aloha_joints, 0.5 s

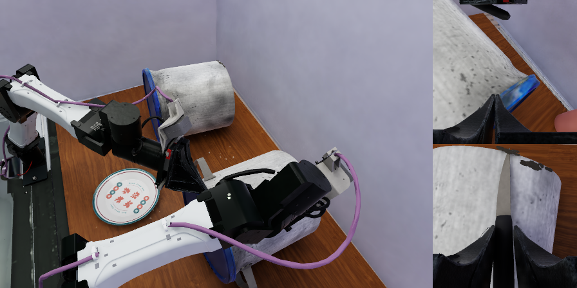R joints -4 132 143 -48 -24 5, 590 -283 250, 76 33 -55, 19 -93 -30, 17. L joints -51 125 114 3 -8 -21, 427 -197 273, 73 -67 -13, -60 -72 35, 0. Camera 319 -508 786, 26 60 -75, 92 -40 0
[-0.898, 2.185, 1.984, 0.052, -0.143, -0.373, 0.00, -0.074, 2.308, 2.493, -0.837, -0.416, 0.080, 0.20]

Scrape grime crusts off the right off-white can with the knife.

[-0.912, 2.226, 2.118, -0.092, -0.173, -0.368, 0.00, -0.080, 2.223, 2.488, -0.818, -0.400, 0.088, 0.00]
